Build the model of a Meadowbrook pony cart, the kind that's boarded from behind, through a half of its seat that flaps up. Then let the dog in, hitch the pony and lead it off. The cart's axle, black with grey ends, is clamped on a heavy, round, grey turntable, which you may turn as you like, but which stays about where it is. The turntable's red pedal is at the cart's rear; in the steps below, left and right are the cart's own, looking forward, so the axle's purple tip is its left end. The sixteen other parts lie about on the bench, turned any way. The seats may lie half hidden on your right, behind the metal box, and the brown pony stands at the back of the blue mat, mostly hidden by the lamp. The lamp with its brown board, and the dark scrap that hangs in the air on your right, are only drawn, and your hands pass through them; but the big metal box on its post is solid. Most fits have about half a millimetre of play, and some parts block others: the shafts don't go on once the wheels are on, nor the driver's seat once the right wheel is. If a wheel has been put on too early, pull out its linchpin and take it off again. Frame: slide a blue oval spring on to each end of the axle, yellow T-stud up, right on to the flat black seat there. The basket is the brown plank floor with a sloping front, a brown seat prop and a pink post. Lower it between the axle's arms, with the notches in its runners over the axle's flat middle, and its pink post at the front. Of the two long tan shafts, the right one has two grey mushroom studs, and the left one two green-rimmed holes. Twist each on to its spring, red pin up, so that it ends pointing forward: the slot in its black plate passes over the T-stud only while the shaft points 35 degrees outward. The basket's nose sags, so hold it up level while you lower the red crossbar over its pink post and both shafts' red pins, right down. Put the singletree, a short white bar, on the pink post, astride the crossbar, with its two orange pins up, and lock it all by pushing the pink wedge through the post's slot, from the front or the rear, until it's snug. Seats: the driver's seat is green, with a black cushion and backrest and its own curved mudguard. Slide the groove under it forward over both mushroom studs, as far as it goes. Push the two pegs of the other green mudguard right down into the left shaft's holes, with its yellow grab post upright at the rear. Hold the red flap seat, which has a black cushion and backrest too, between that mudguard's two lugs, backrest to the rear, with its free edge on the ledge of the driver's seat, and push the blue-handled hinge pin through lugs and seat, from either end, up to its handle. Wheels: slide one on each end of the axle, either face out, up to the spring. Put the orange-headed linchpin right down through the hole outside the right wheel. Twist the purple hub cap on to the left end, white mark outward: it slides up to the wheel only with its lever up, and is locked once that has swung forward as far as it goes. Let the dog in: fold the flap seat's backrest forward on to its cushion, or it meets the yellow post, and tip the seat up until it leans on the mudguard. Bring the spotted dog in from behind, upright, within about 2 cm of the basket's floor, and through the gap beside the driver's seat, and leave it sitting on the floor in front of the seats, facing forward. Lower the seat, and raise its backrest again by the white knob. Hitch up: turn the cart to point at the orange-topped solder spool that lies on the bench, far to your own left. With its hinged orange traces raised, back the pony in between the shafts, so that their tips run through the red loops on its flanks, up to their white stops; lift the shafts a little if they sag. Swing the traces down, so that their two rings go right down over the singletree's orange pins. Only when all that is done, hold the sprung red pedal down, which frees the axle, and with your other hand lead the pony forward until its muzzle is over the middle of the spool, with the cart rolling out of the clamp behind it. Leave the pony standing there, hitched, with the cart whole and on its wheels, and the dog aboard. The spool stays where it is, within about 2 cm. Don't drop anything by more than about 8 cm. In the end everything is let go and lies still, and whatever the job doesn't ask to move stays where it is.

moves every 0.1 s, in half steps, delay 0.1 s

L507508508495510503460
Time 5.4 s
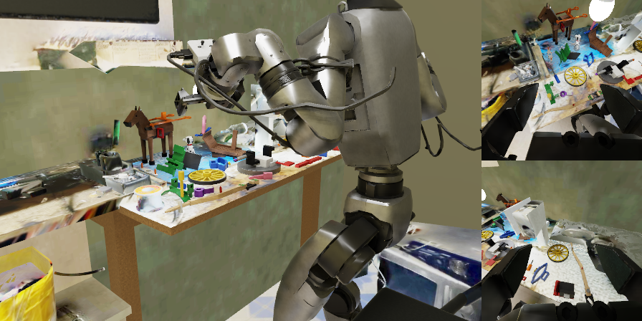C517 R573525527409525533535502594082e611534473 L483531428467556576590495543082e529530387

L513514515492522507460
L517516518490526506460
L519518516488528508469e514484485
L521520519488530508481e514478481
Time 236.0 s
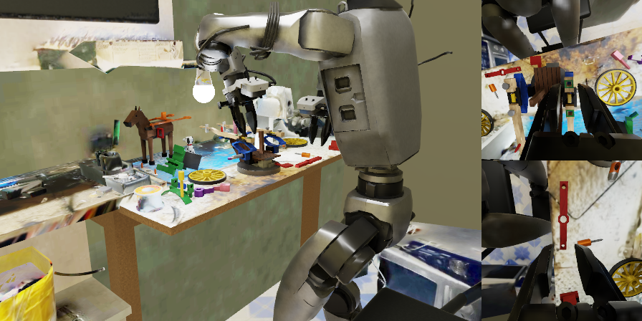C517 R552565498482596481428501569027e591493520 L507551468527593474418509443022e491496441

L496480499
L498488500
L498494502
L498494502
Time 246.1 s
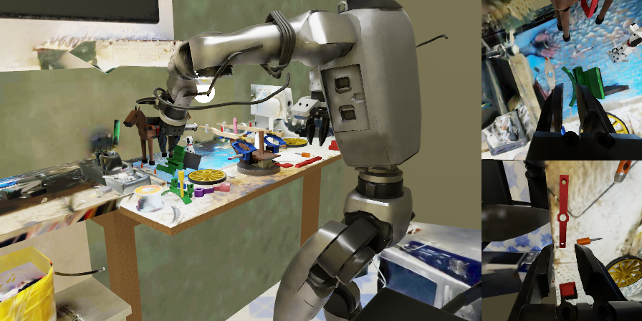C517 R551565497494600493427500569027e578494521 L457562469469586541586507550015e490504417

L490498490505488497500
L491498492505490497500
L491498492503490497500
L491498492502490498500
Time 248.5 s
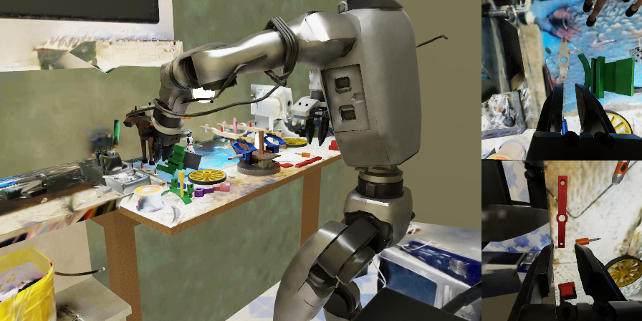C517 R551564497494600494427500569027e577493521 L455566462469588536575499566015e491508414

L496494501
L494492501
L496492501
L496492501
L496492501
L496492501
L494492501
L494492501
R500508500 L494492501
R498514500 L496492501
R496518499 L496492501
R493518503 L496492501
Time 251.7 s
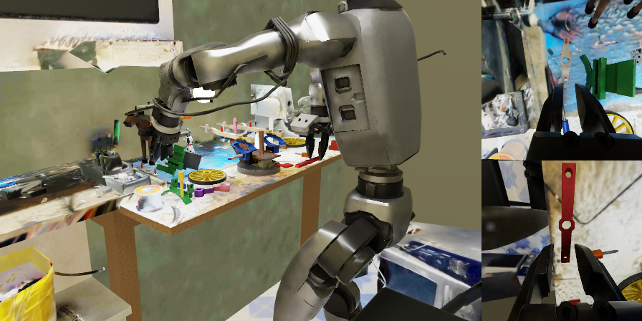C517 R551574496495600493428501569027e575500521 L454565462468588536575500566015e491508414

R498500502502498502473
R498500502502498502485
R498500502500500502489
R500500500500500500489
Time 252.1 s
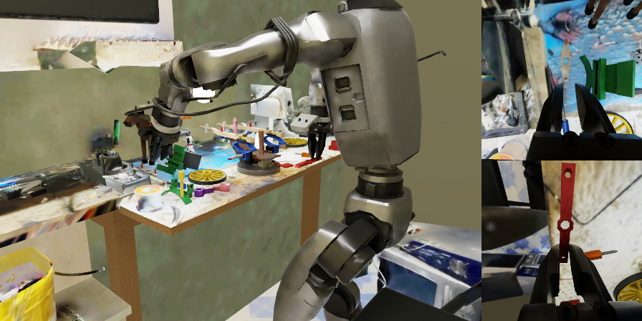C517 R551574496494600493427500569011e575500521 L454565462468588536575500567015e491508414

R500500500500500500489
hold
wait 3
R498488498
R498476498
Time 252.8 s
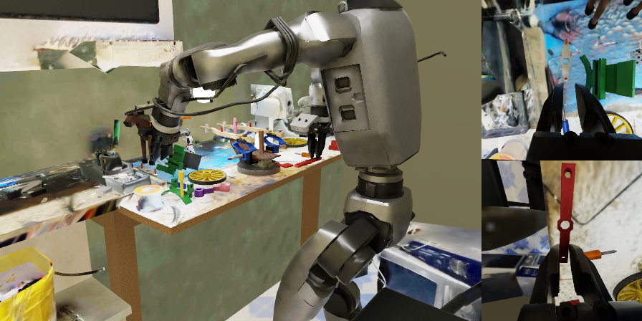C517 R551574497494600493427500569011e576499521 L454565462468588536575500567015e491508414

R497466495498498502490
R497466495
R497474493
R495478485494496499490
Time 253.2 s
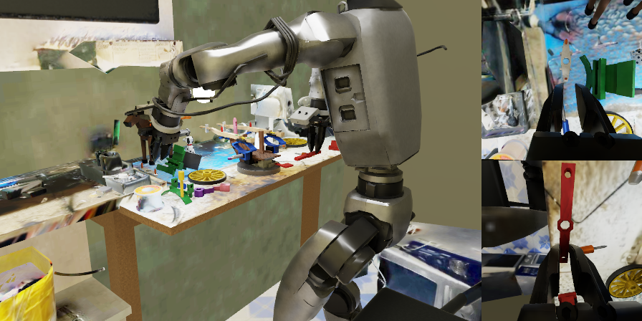C517 R550569496493599493427499568011e576496521 L454565462468588536575500567015e491508414

R490480479492494498490
R485480474492494498490
R486482472492492500490
R486480472490492500490
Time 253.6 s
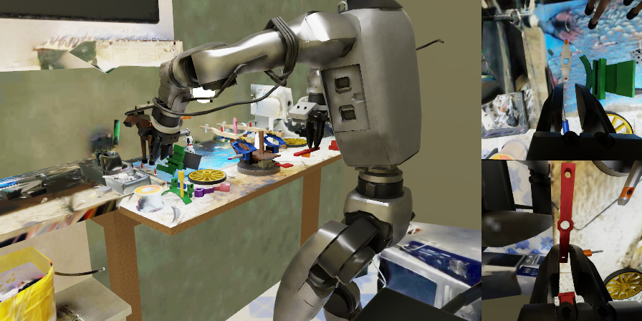C517 R548566492494599489424502565011e574495521 L454565462468588536575500567015e491508414

R483480474490492500490
R482480471490492500490
R485484474492494500490
R486482479494494499490
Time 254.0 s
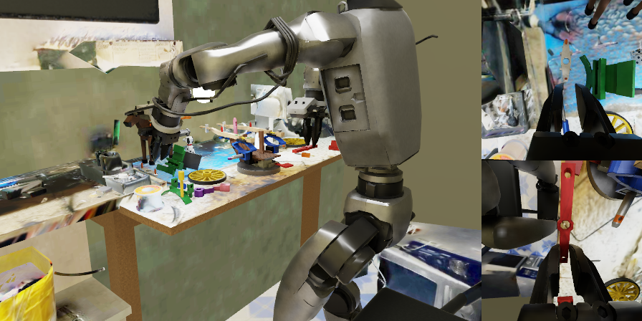C517 R546563488494598483421506561011e571494520 L454565462468588536575500567015e491508414

R486478479495494497490
R484476478493492496490
R484476478493492496490
R484476478493492496490
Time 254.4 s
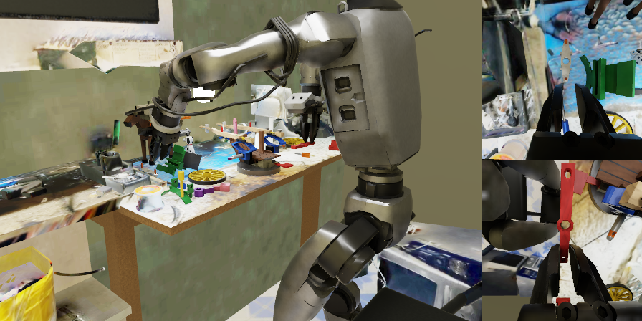C517 R544559484497598479418509556011e567492519 L454565462468588536575500567015e491508414

R485476476493492496490
R485474476492494498490
R486478481494496499490
R482476490497498497490
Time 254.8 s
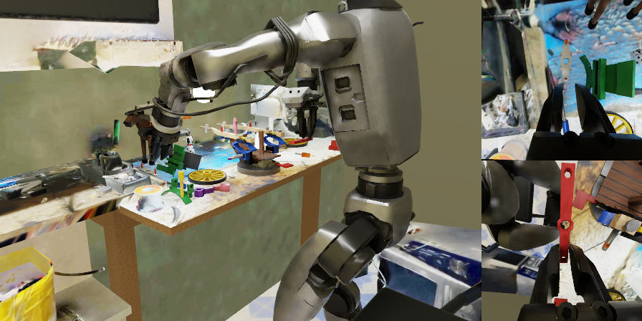C517 R542556480500597476415513551011e564490518 L454565462468588536575500567015e491508414

R478474495499498494490
R475470501499500494490e481488492
R476470499500500492490e482490490
R473468500501502494490
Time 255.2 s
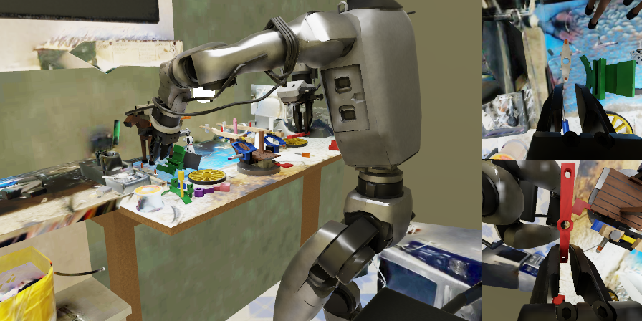C517 R540552479505597475415518550011e561488517 L454565462468588536575500567015e491508414

R471468502501502494490
R473468502501502496490
R479474502
R474478507502504498490
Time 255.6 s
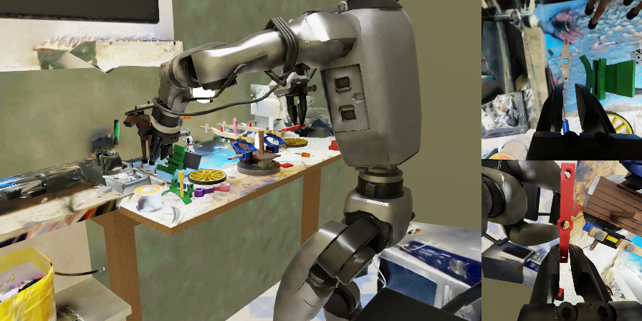C517 R537548480509597476416520550011e558486515 L454565462468588536575500567015e491508414

R471480512504508499490
R466478517506510499490
R467478520504510501490
R467478520504510501490
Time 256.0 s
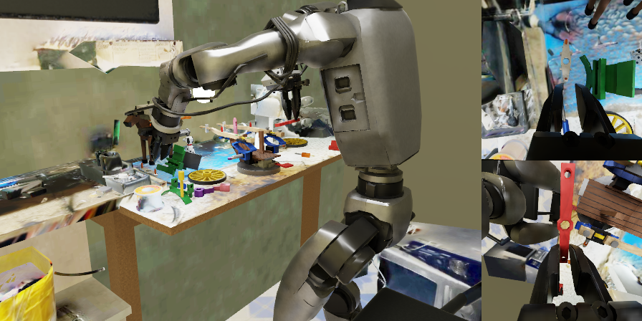C517 R532544481511597478418521553011e556483513 L454565462468588536575500567015e491508414

R465478519506510501490
R466476517506510499490
R470480516504508501490
R469484520503508503490
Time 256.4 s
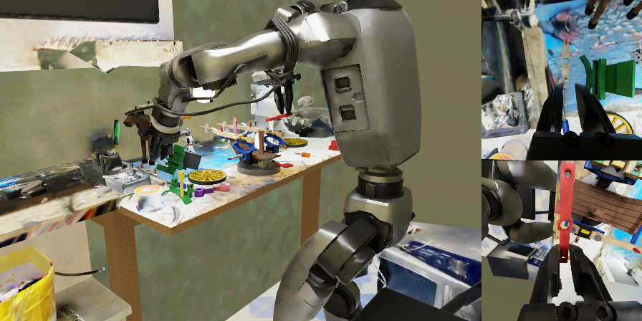C517 R528541484511597480421521558011e554481511 L454565462468588536575500567015e491508414

R469488522503508503490
R464488523505508505490
R462488525505506505490
R462486525505506505490
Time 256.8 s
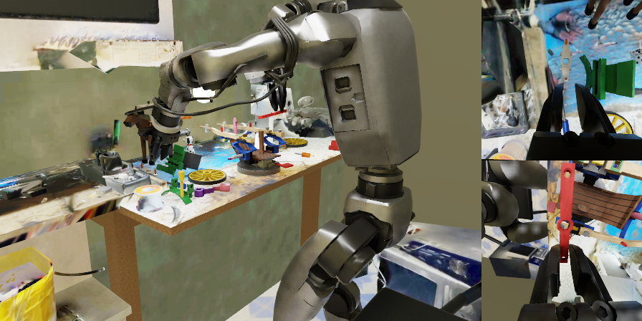C517 R525540487511598481423520561011e553479510 L454565462468588536575500567015e491508414

R462486526505506505490
R464486527505508505490
R469488522505506507490
R469490522503506507490
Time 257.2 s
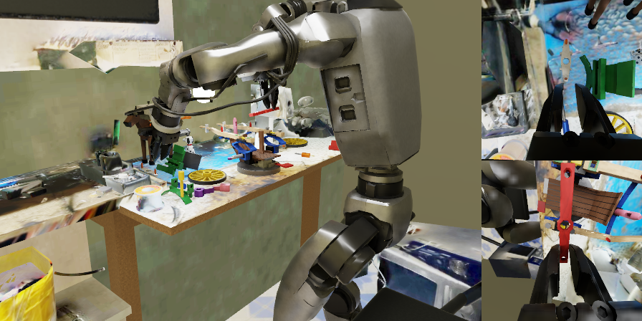C517 R520540491510598483425518564011e552479509 L454565462468588536575500567015e491508414

R466490523503508507490
R462488526502510509490
R462488526502510509490
R462488526502510509490
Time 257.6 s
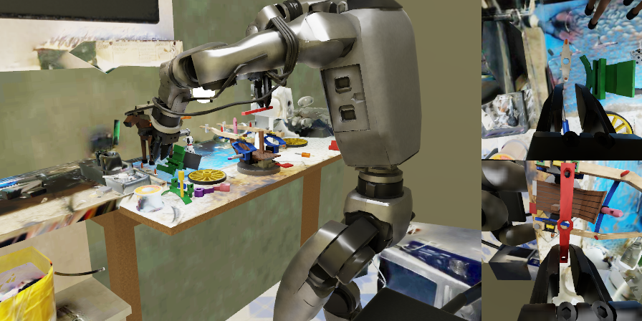C517 R516539494508598483428517567011e550479508 L454565462468588536575500567015e491508414

R462488526504508509490
R463488529504510509490
R468488526503508507490
R471492522503506507490
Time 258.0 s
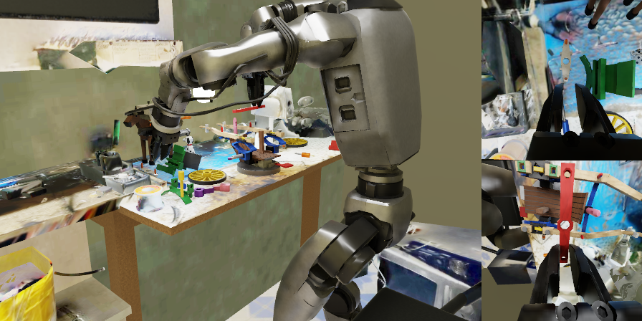C517 R511539498505599484431515571011e549480506 L454565462468588536575500567015e491508414

R473496521505506507490
R473498519507506508490
R476498517507506506490
R476498517505504505490
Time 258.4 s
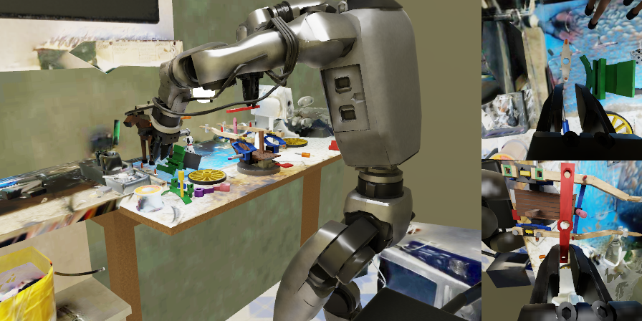C517 R508540500503599486432512573011e547481505 L454565462468588536575500567015e491508414

R478498518505504505490
R480498516505504507490
R483496515505504507490
R483496515505504505490
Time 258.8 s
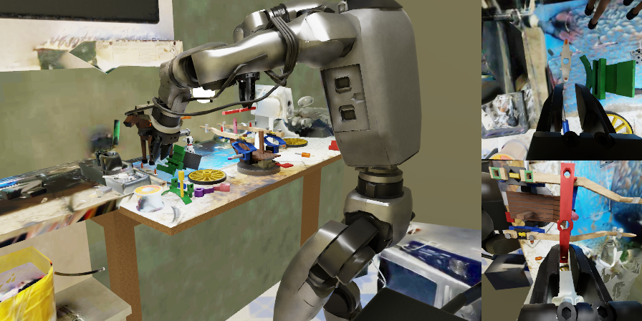C517 R506541501502599486433511574011e545483504 L454565462468588536575500567015e491508414

R481494514505504505490
R483494515505504505490
R484494515503504505490
R484496515503504505490
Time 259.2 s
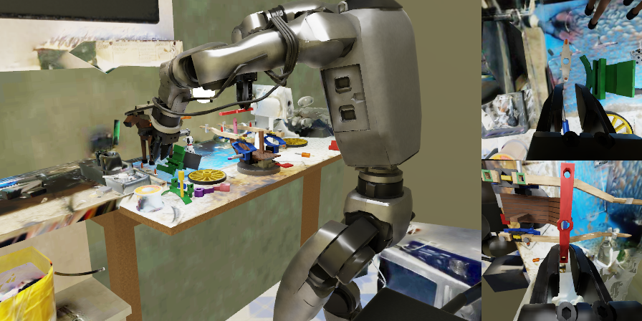C517 R504542502500599488434510575011e544484503 L454565462468588536575500567015e491508414

R483496515505504505490
R484496515505504505490
R484494515505504505490
R484494515505504505490
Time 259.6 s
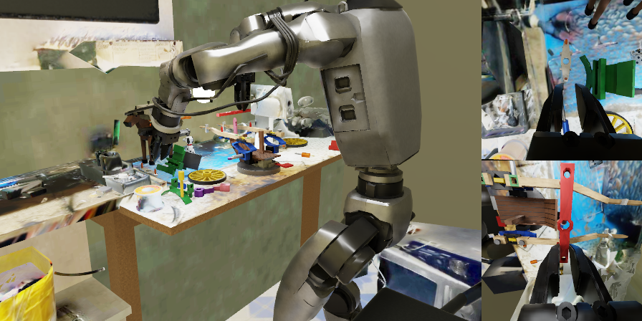C517 R503543503499599489435508576011e543485502 L454565462468588536575500567015e491508414

R485494513505504505490
R489494512
R491492512
R492490510
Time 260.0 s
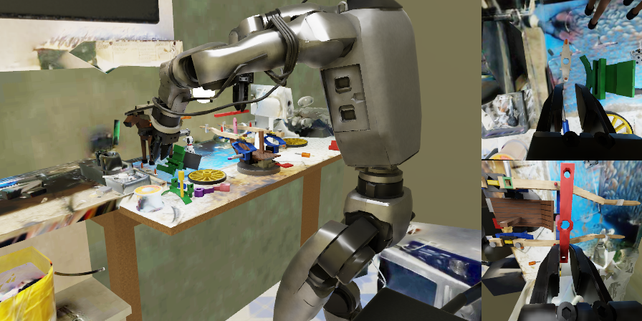C517 R502543503499599489436507576011e543486501 L454565462468588536575500567015e491508414

R494490511
R494492509
R494492509
R494490509
R494490509
R494490509
R494490509
R494490509
R494490509
R494490509
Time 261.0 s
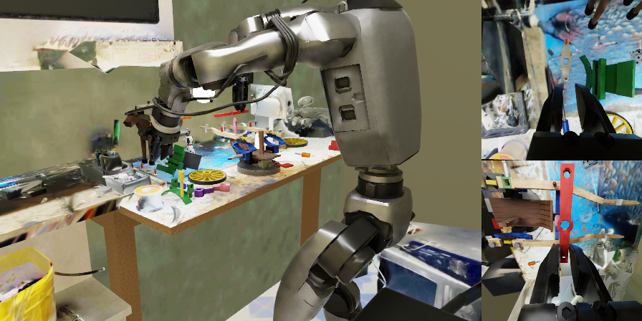C517 R501543504498599490436506577011e543486501 L454565462468588536575500567015e491508414

R495494505
R497496503
R498498502
hold
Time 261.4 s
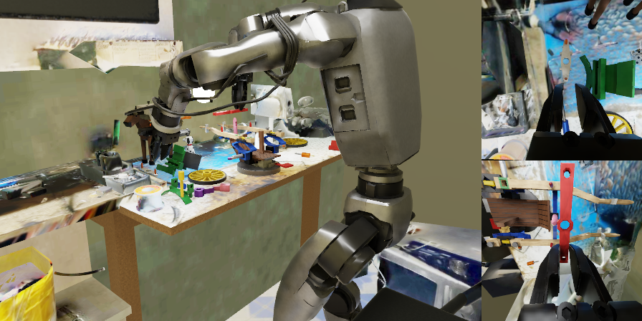C517 R501542505497600490436506577011e543485501 L454565462468588536575500567015e491508414

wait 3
R502498498
R505500495503500503490
R508502493503502503490
R506502489
R505502487502502502490
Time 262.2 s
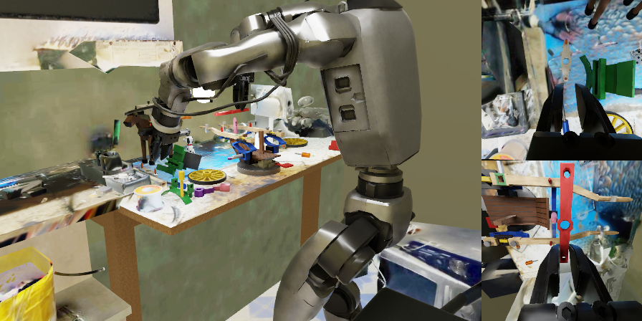C517 R502543505496600494436502577011e544485503 L454565462468588536575500567015e491508414

R506502489503502505490
R507502487
R507502487500502502490
R507508487500502502490
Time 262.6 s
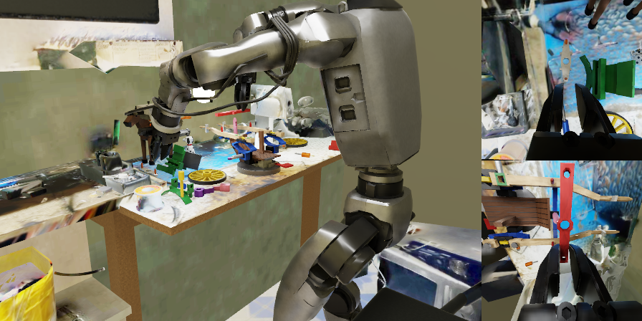C517 R503543504494600496437499577011e545484504 L454565462468588536575500567015e491508414

R506510491
R506512489
R504508491
R504504493
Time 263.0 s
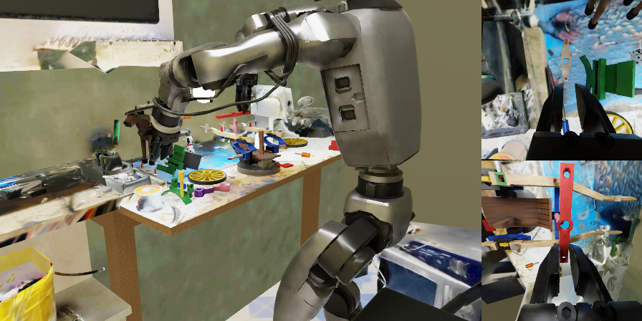C517 R503544503493600498437497578011e545485504 L454565462468588536575500567015e491508414

R503502495
R503502495
R501502494
R501502494
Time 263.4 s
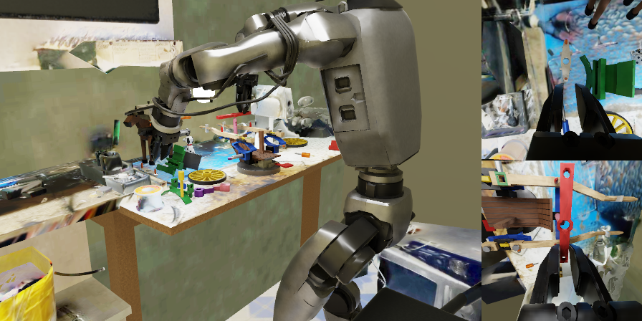C517 R503544503492600497437497578011e545485504 L454565462468588536575500567015e491508414

R501502494
R503502495
R501502494
R501502494
R501502494
R501502494
R501502494
R502502492
R502502492
R501502494
R503502495
R503502495
R503502495
R503502495
R501502496
R503502497
R501502496
R501502496
R501502496
R501502496
R501502496
R503502497
R501502496
hold
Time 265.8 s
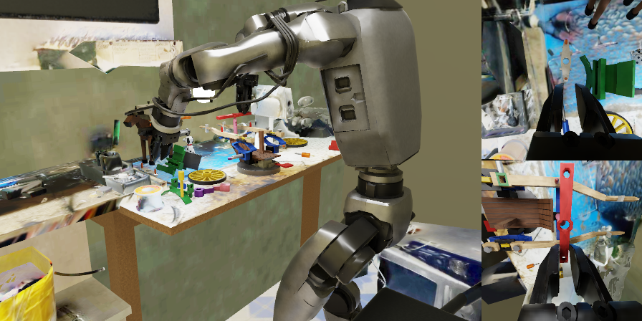C517 R503545503493600497438498578011e545485504 L454565462468588536575500567015e491508414

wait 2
R500504498502502502490
R501508496
R503510497
R502506498
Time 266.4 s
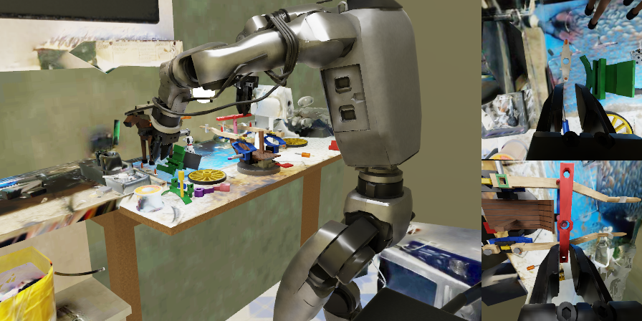C517 R503546502492600497438497579011e546486505 L454565462468588536575500567015e491508414

R503504497502500502490
R503506495
R503504495
R506502493
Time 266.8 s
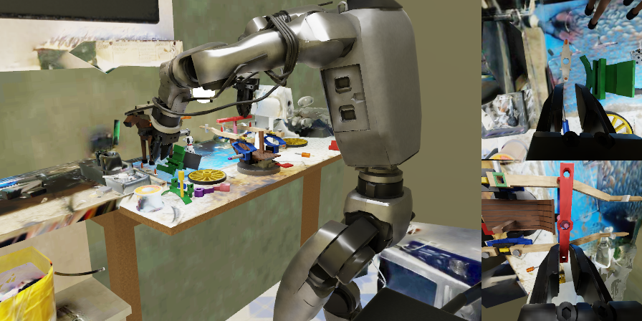C517 R504547502491600498438495579011e546486505 L454565462468588536575500567015e491508414

R508502491500500498490
R508506491503500495490
R506510493506500491490
R506508491502500490490
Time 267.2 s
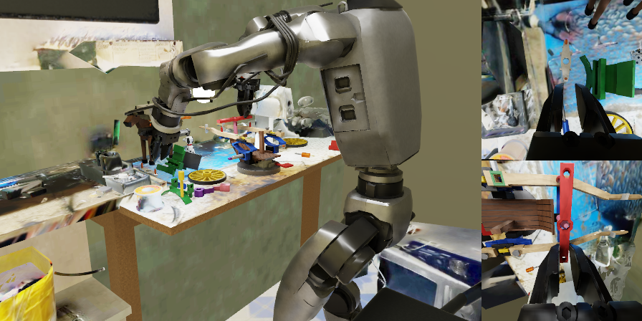C517 R504547502491600502439493579011e545486505 L454565462468588536575500567015e491508414

R506508491499498494490
R504502499
hold
hold
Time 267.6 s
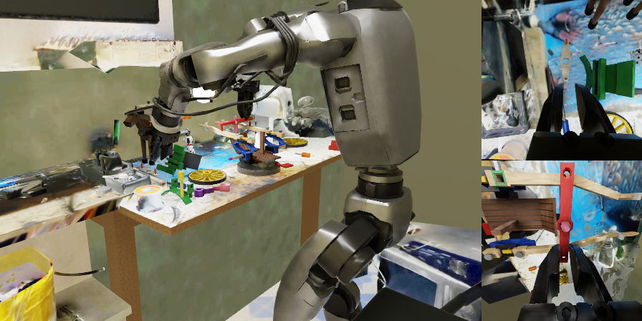C517 R504548500494600501438496579011e544487503 L454565462468588536575500567015e491508414

R502498500503498497490
R502496500505496495490
R502498500505496495490
hold
hold
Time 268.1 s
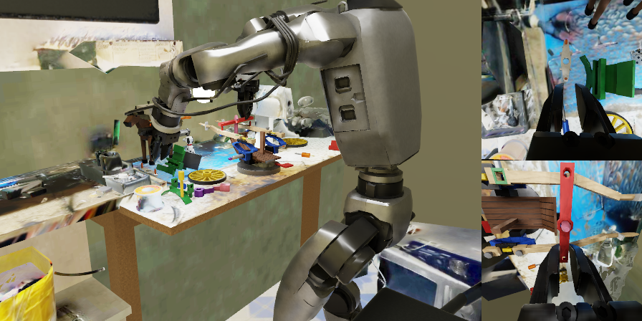C517 R505547500495600502437495578011e544486503 L454565462468588536575500567015e491508414

hold
hold
hold
hold
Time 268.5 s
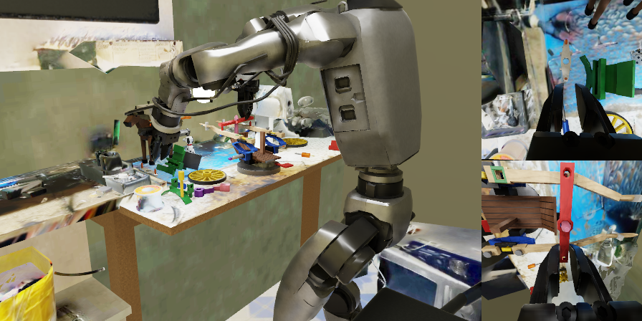C517 R505547500496600503437495577011e544486502 L454565462468588536575500567015e491508414

hold
R500502498502498500490
R500504498502500500490
R501504496502504500490
R501506496500502500490
R502508498
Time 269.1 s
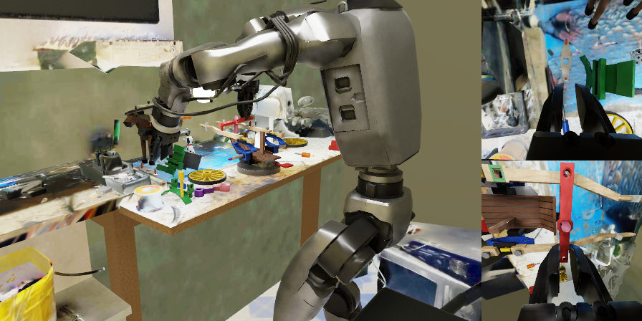C517 R504548500496600505437493577011e543486502 L454565462468588536575500567015e491508414

R502508498
R502506498
R503506497
R503506497
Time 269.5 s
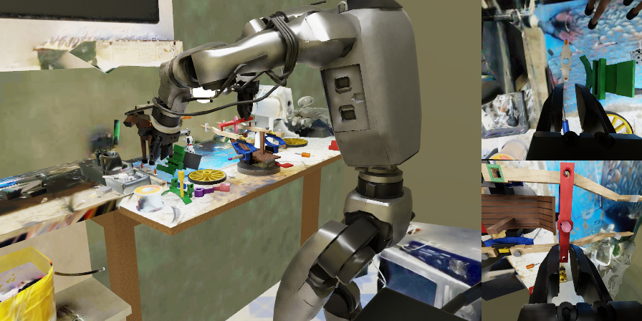C517 R504548501495600506437492577011e543487502 L454565462468588536575500567015e491508414

R503504497
R503504497
R503504497
R503506497
R503506497
R503504497
R503504497
R503504497
R503504497
R503502495495500497490
R503502495491500496490
R503500495489500494490
R503500495490500492490
R500498498495500495490
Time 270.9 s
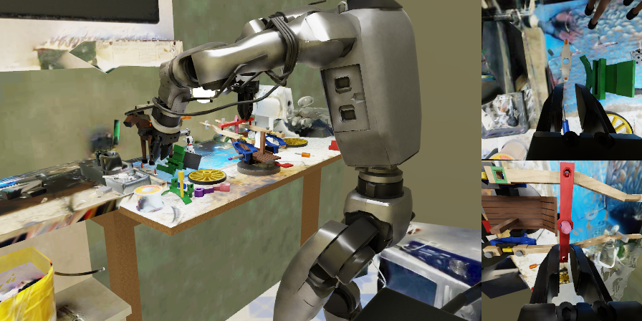C517 R505548500498600500438499578011e543487502 L454565462468588536575500567015e491508414

hold
hold
hold
R500498498
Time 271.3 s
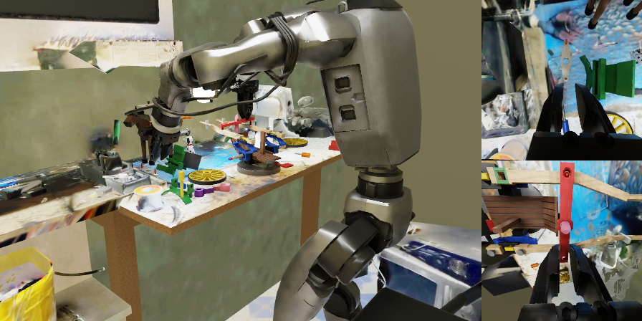C517 R505548500499600499438500578011e543487502 L454565462468588536575500567015e491508414

R500496498502498502490
R500494498503498505490
R500492500505500507490
R500494500
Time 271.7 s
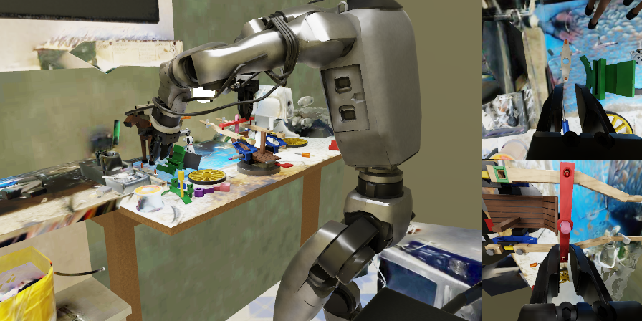C517 R505547500498600501436498577011e543486502 L454565462468588536575500567015e491508414

R498496500
hold
hold
hold
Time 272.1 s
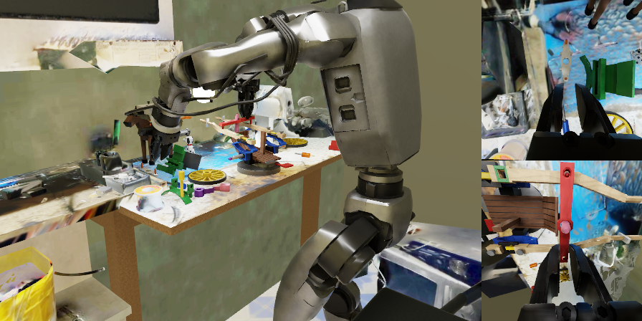C517 R505547499497600501437497577011e543486502 L454565462468588536575500567015e491508414

R500496502504502501490
R500494502506502499490
R500496502506500499490
R498498502504496499490
R500502502502502500490
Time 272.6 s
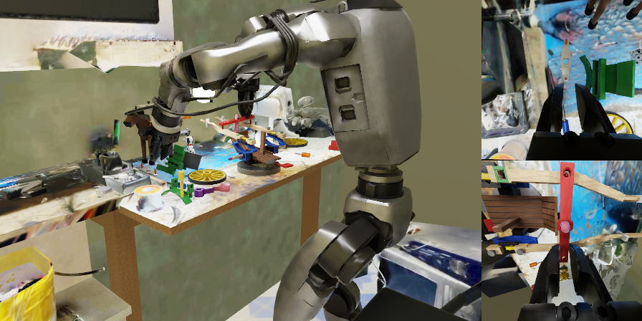C517 R505547499497600504437495577011e543486502 L454565462468588536575500567015e491508414

R500504500500506500490
R500504500500504500490
R500506502500498500490
R500504502
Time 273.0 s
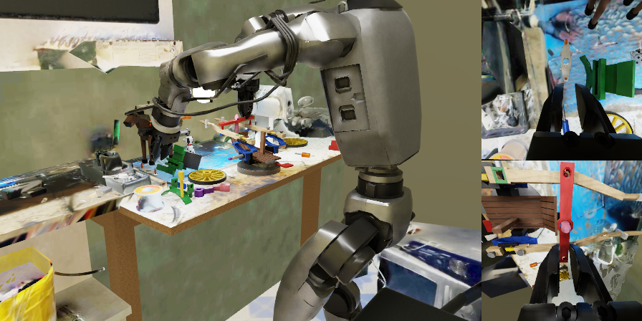C517 R505547500497600504438495578011e543486501 L454565462468588536575500567015e491508414

R500504502
R502504500
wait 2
R502504500
R502504500
hold
